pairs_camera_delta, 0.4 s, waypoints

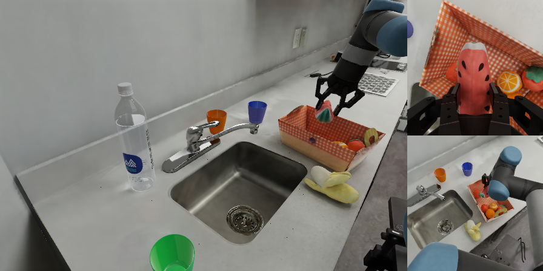R 392 -85 736, -18 79 59, 88 39 -27, 39. Camera 457, -1 -86 -51

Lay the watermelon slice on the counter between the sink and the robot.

position x=-101 y=+48 z=-107 rotation rx=+0.1 ry=-17.3 rz=-10.0 grip=-39
